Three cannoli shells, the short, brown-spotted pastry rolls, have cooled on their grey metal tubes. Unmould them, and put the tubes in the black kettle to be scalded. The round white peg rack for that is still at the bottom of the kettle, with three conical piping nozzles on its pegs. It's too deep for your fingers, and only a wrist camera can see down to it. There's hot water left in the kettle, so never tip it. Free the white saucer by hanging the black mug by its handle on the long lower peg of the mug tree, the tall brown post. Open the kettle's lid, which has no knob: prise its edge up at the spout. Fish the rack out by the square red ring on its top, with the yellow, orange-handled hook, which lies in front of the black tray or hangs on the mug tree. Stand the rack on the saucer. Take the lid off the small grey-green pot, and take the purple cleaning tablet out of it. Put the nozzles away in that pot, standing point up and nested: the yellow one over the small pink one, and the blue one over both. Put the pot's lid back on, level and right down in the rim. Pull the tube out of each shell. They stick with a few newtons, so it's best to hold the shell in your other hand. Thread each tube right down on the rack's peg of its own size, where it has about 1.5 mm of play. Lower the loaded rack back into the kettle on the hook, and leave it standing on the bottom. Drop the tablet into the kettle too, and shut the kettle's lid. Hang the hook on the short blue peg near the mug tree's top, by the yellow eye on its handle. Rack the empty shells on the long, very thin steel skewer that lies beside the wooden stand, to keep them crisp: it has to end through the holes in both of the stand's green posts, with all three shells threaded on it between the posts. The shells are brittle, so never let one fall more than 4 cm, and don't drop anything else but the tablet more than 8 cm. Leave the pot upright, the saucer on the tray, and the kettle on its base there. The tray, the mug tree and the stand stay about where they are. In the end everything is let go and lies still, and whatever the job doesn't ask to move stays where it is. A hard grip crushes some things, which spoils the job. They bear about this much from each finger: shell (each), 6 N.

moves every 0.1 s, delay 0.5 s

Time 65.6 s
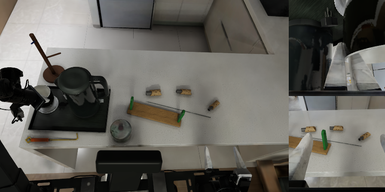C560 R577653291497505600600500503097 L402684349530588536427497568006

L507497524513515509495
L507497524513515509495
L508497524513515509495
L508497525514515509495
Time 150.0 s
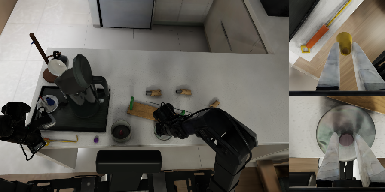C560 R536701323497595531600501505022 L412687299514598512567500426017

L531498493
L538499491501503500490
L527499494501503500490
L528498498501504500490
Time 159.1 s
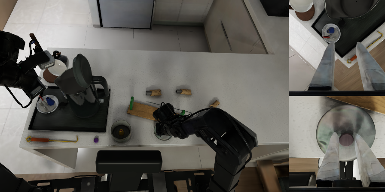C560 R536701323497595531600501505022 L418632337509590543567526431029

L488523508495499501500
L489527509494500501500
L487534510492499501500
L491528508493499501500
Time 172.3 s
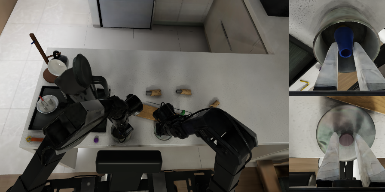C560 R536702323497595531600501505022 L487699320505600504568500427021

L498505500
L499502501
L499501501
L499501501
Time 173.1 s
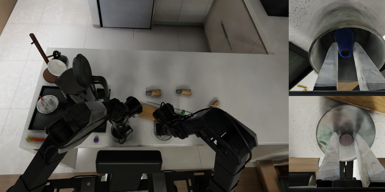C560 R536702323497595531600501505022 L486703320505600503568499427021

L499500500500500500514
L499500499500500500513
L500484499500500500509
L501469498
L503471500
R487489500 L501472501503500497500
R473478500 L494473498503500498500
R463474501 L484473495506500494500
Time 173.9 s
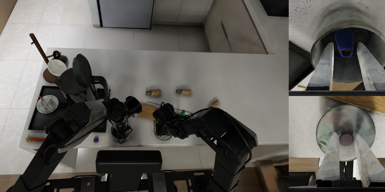C560 R536702323497595531600501505022 L485703319503600502568499427032

R462474502502499502490 L476473493509500490500
R467479500 L467476490510499489500
R469482499 L465479488510499490500
R475486499 L470483488508500491500
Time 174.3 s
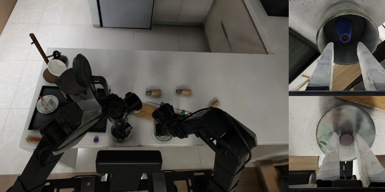C560 R534699321500596528600499504021 L485693319505600504568500427032

R474489499 L470482489508500490500
R472491499 L469481490509500490500
R472492499 L470483490508499491500
R472494499 L471482490509499490500
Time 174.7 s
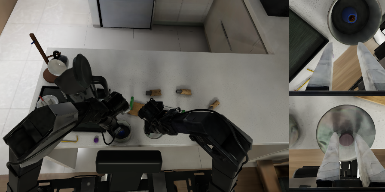C560 R521691321498595530600501504021 L475684316518597517568500427032

R473496499 L470483490509499490500
R474496499 L471484490508499491500
R483497500 L482489493505499494500
R486499500 L486491495504499496500
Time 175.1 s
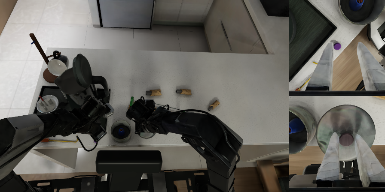C560 R511687320497595530600501505022 L464677313530591528568500426032

R487499500 L487492495505500496500
R486499499 L486491495505500495500
R488499499 L488492496504500496500
R491500500 L490494497503499497500
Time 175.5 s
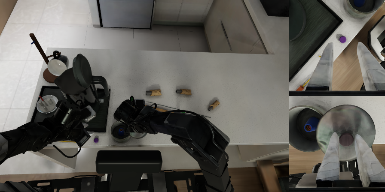C560 R503687320497595530600501505022 L455672310539584537568500427032

R492499500 L493495497503499497500
R493499500 L493495497503500497500
R492499500 L493495497502500497500
R492499500 L493495498502499498500
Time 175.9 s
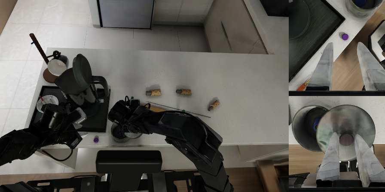C560 R499686319497595530600501505022 L450670308544580540567500426032

R494499500 L495496498
R497499500 L498497498
L499498498
hold
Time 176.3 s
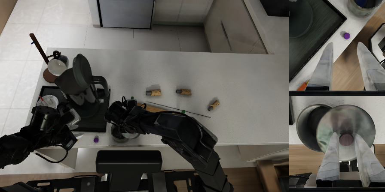C560 R496687319498595530600501505022 L448668307546578543568500426032

hold
hold
hold
hold
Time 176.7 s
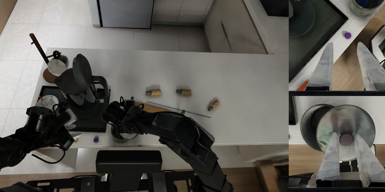C560 R495687319498595530600501505022 L446668307546577544568501427032

hold
hold
hold
R488501500
R479502501
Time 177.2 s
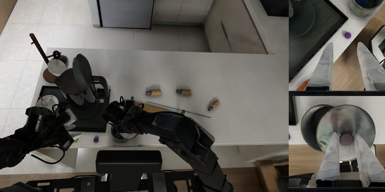C560 R495687319497595530600501505022 L446667307547577544568501427032

R480503501
R485505501499499500490
R487504501
R487502501
R493506500499500500490
R499509499
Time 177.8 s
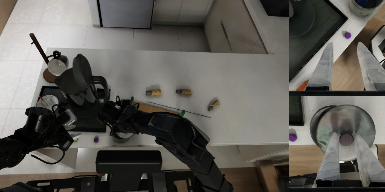C560 R489687319497595530600502505022 L446667307547577544568501427032

R501507499
R501506500
R501507500
R501508500
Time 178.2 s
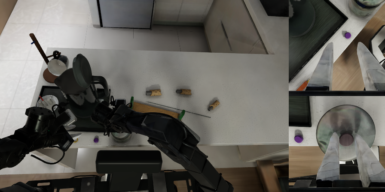C560 R485688320497595530600501505022 L446667307547577544568501427032

R502509499
R502509499
R502508499
R502506500
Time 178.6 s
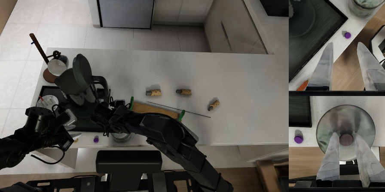C560 R485689320497595530600502505022 L446667307547577544568501427032

R501504499
R501502499
R501502500
R501502500
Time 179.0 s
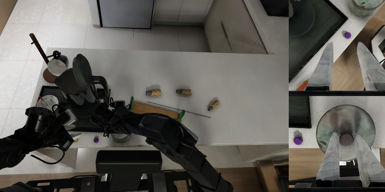C560 R485692320497595530600502505022 L446667307547577544568501427032

R501502500
R501502499
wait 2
R500500500499500500517
R500499500500500500517
R501486502501500500513
R502473503
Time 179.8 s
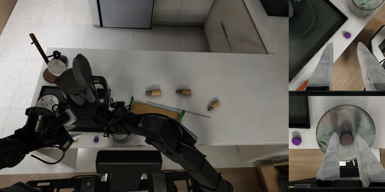C560 R485692320497595530600502505021 L446667307547577544568501427032

R509471507501495500500
R516474510501491500500
R528480512500489499500
R534485511499486497500
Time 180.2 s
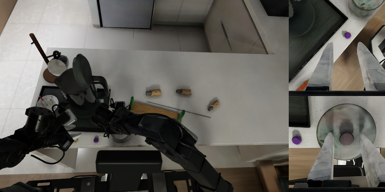C560 R486692319498596528600501505037 L446667307547577544568501427032

R528489509499490498500
R528489510499490498500
R531488511499486498500
R529490510500490498500
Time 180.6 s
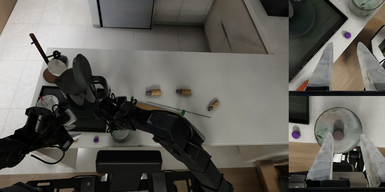C560 R491683322495596528598500518037 L446667307547577544568501427032

R530489511500490498500
R532491510500485497500
R529493510500490498500
R530493511499490498500
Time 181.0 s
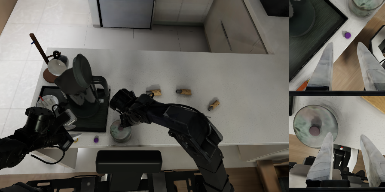C560 R502679325494597525593497537037 L446667307547577544568501427032

R532494511499486497500
R529495510500491498500
R530496509499490498500
R533497509498485497500
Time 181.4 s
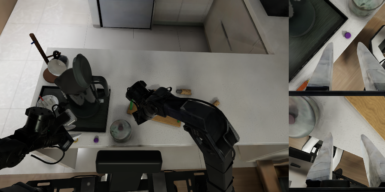C560 R513676329493597524585494552037 L446667307547577544568501427032

R530498509499491497500
R530499509499491498500
R532499509499485497500
R530499509499490497500
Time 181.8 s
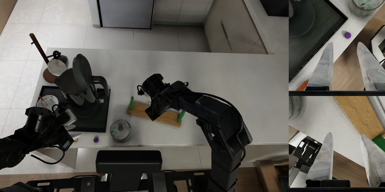C560 R523674333491597521573492568037 L446667307547577544568501427032

R529500510499491498500
R531500513499486498500
R528500512500490498500
R529500512500491498500
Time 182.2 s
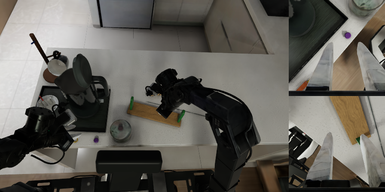C560 R534674337491598518557491582037 L446667307547577544568501427032

R531500511499486497500
R528500511499490497500
R529501511499490498500
R532501512499486497500
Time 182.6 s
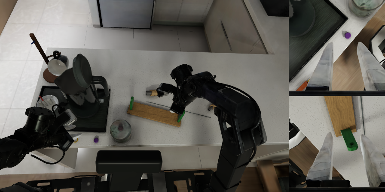C560 R546674340491598515543490590037 L446667307547577544568501427032

R529501510499491498500
R529502511499490498500
R532503512499485497500
R528503511500490497500
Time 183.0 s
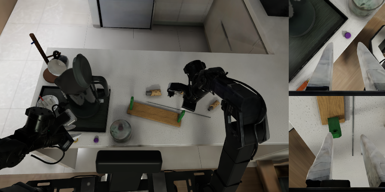C560 R555674344492599512524490597037 L446667307547577544568501427032

R529505510499491497500
R532506510499486497500
R530506511500490497500
R530510510499490497500
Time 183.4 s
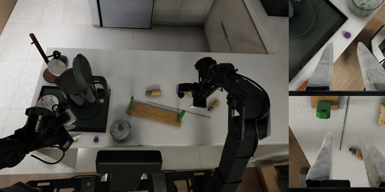C560 R567675348493599509504491600037 L446667307547577544568501427032

R531511511499486497500
R529510510499490497500
R530513509499490497500
R531515510499487497500
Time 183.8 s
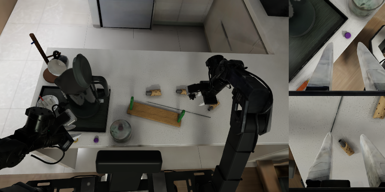C560 R578677351495600508488492599037 L446667307547577544568501427032

R529515510499489497500
R530518509498490497500
R529518510498488497500
R528517510499489498500
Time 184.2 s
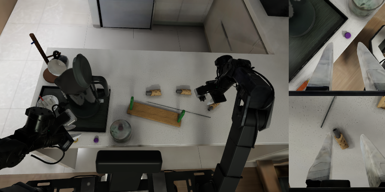C560 R588682355497600506469494595037 L446667307547577544568501427032

R519511506500494498500
R516508504500495498500
R514507505500494498500
R515508505500495498500
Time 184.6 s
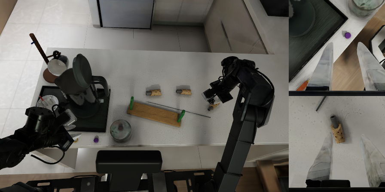C560 R598688359500600504452497588037 L446667307547577544568501427032

R514509504499496499500
R511506503499497499500
R509504503500497499500
R508503503500497499500
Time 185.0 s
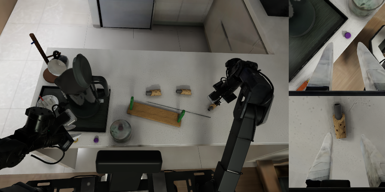C560 R605692361502600504443498582037 L446667307547577544568501427032

R508503503500497499500
R508504502500497499500
R507504501
R505502501
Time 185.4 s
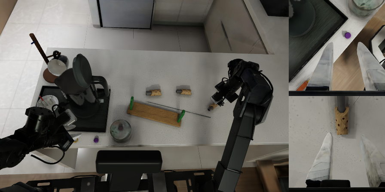C560 R608695362502600503439499579037 L446667307547577544568501427032

R503500502
R502499501
R502499501
R502499500
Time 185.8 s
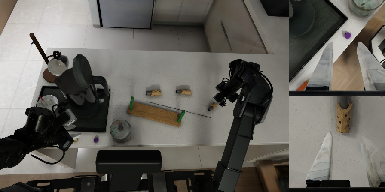C560 R610696362502600502436500577037 L446667307547577544568501427032

R502499500
hold
hold
hold
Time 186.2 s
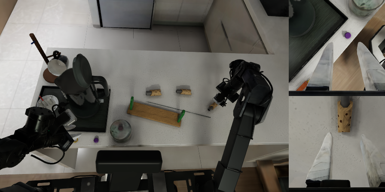C560 R611696363503600503436500577037 L446667307547577544568501427032

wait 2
R499512500
R498521500499499499500
R497525497
R497522497
R497515498
R498512499
R498511499
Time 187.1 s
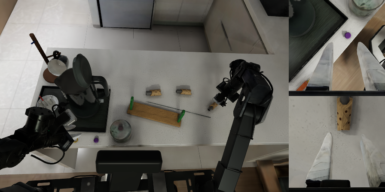C560 R612699364504600504436500577037 L446667307547577544568501427032

R498511499
R498510498
R498510499
R499509499
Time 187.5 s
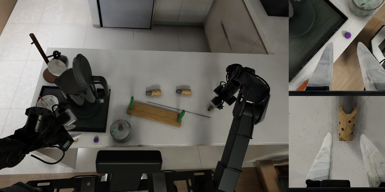C560 R612705363504600503436501577037 L446667307547577544568501427032

R499509499
R499506498
R498503498
R498501499
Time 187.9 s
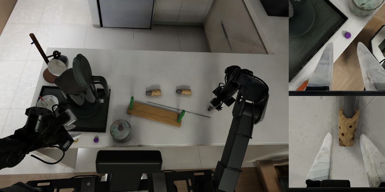C560 R612708363504600503436501577037 L446667307547577544568501427032

hold
hold
R499501500500500500495 L500500500500500499495
R499500500500500500495 L500500500500500499495
